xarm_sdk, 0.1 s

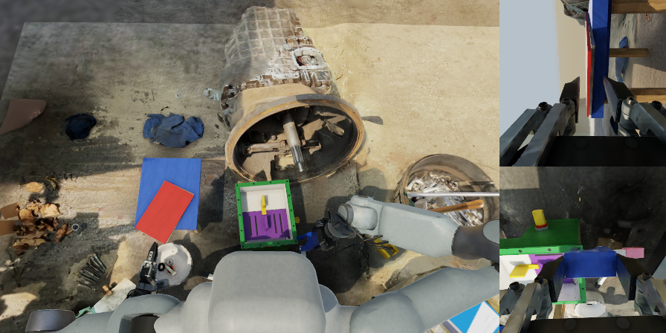R 281 -185 259, -5 30 -95, -99 -12 2, 52. L 262 358 214, 99 -17 0, 0 0 -100, 27. Camera 7 17 1583, 38 1 -93, 2 -100 -1
right.set_servo_cartesian([281.3, -185.4, 258.8, 179.0, 17.8, -83.3])
right.set_gripper_position(436)
left.set_servo_cartesian([262.0, 358.1, 214.2, -89.9, -0.2, -99.9])
left.set_gripper_position(228)

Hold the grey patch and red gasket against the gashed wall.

right.set_servo_cartesian([281.5, -185.7, 258.7, 178.9, 17.9, -83.3])
right.set_gripper_position(96)
left.set_servo_cartesian([272.3, 357.4, 215.8, -89.6, -0.2, -99.9])
left.set_gripper_position(235)
